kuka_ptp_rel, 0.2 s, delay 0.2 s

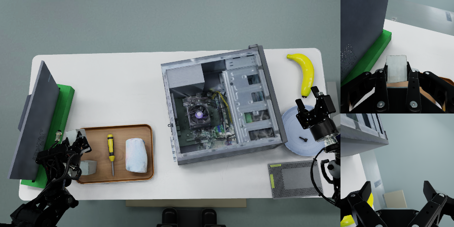R joints 37 -41 21 48 -1 26 29, 550 -370 198, 95 30 -10, 17 -24 95, 88. L joints -47 74 -6 -110 64 10 31, 410 408 177, 75 11 -66, 24 -96 11, 37. Camera 211 45 1252, 25 3 -97, 0 -100 -3

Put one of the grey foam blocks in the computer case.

L: PTP_REL {A1 -1.91, A2 -0.34, A3 -1.11, A4 -1.72, A5 -0.10, A6 -3.18, A7 0.03}
L: GRIP(23.5)
